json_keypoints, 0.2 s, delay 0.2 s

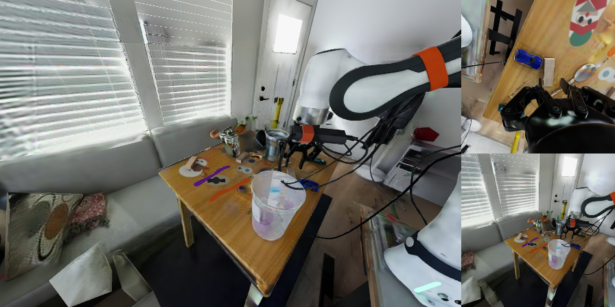R 436 17 51, 0 2 -100, 93 38 1, 47. Camera 392 505 371, 47 -70 -54, -83 -56 1
{"arm": {"points": [435.7, 14.1, 171.1, 405.0, 4.1, 50.7, 467.3, 29.5, 51.5]}}

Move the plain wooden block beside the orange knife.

{"arm": {"points": [438.3, 11.6, 170.3, 405.8, -0.5, 50.7, 467.7, 24.0, 50.0]}}
